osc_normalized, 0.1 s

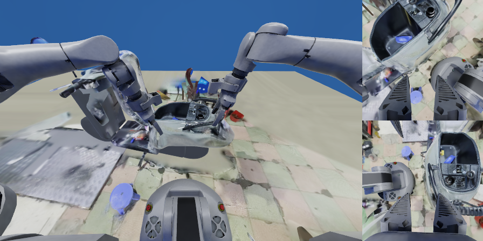R 483 -161 873, 3 17 -98, 98 -18 0, 91. L 463 170 813, 13 -16 -98, -76 -64 1, 92. Base. Camera 55 25 1270, 72 0 -70, -1 -100 0

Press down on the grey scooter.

[0.000, 0.000, 0.000, 0.000, 0.000, 0.000, -0.52, 0.000, 0.000, 0.000, 0.000, 0.000, 0.000, -0.52, 0.030, 0.000, 0.000]
